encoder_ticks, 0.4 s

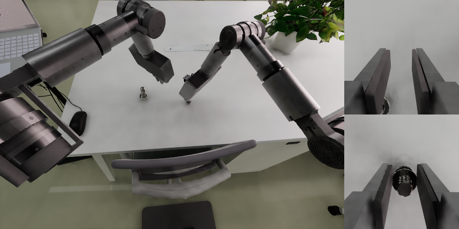R joints 155 -105 -105 -36 13 87 -21, 607 -37 53, 19 17 -97, 68 -74 0, 18. L joints -145 -101 145 -47 -39 74 1, 668 79 86, 19 -24 -95, -73 -68 2, 15. Camera 207 97 560, 52 -9 -85, -10 -99 5
3814,850,848,1640,2198,3042,1813,18,396,895,3699,1517,1600,2890,2055,15

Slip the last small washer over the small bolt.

3800,853,843,1639,2200,3025,1800,32,396,895,3699,1517,1600,2890,2055,15
